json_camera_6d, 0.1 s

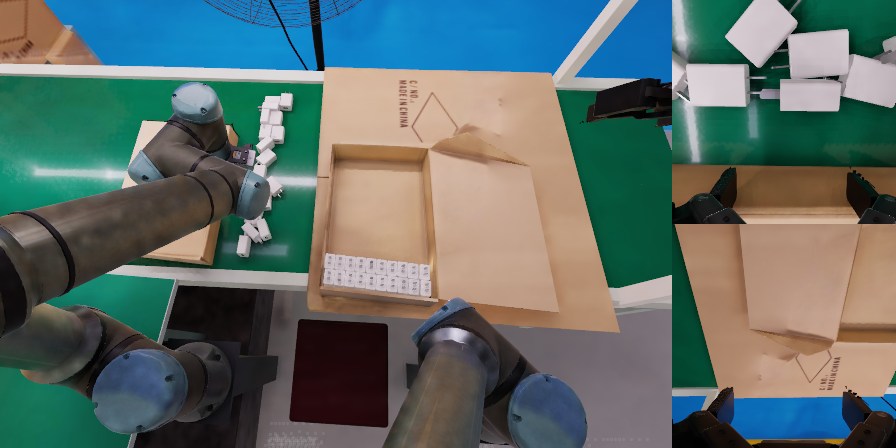R 374 -141 425, 2 -13 99, -100 -5 2, 88. L -284 -94 835, -15 36 92, -6 93 -37, 88. Camera 778, -2 -37 -93
{"right": {"position": [0.374, -0.141, 0.425], "rotation": [-0.044, 0.991, 0.130, -0.999, -0.047, 0.016], "gripper": 0.088}, "left": {"position": [-0.284, -0.094, 0.835], "rotation": [0.986, 0.114, 0.120, -0.062, 0.927, -0.369], "gripper": 0.088}}

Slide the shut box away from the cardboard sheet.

{"right": {"position": [0.374, -0.141, 0.425], "rotation": [-0.044, 0.991, 0.130, -0.999, -0.047, 0.016], "gripper": 0.088}, "left": {"position": [-0.331, -0.097, 0.837], "rotation": [0.986, 0.112, 0.122, -0.060, 0.928, -0.368], "gripper": 0.088}}
